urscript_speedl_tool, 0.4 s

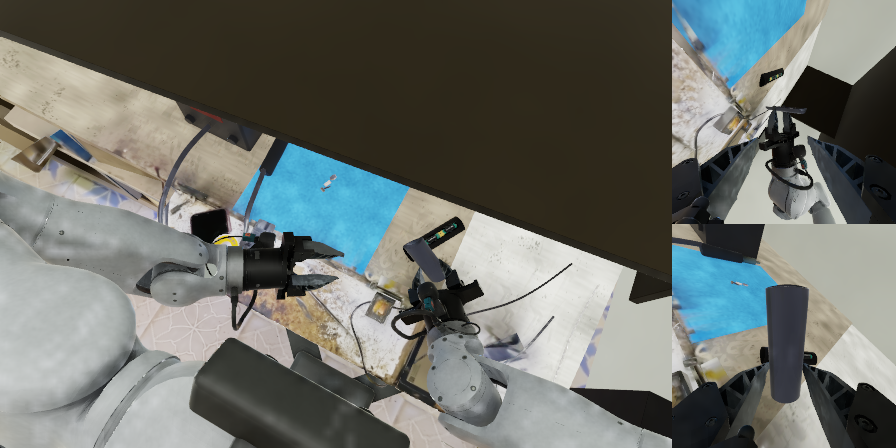R 174 762 189, 0 53 85, 84 -46 29, 36. L 0 705 172, 97 25 7, 19 -86 47, 58. Camera 839, 0 94 34, 100 0 0

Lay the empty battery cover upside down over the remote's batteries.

speedl(in_tool([-0.020, 0.014, 0.009, -0.21, -0.69, 0.89]), a=5) # right
rq_move(177) # right
speedl(in_tool([0.013, -0.003, -0.060, 0.00, 0.00, 0.00]), a=5) # left
rq_move(76) # left
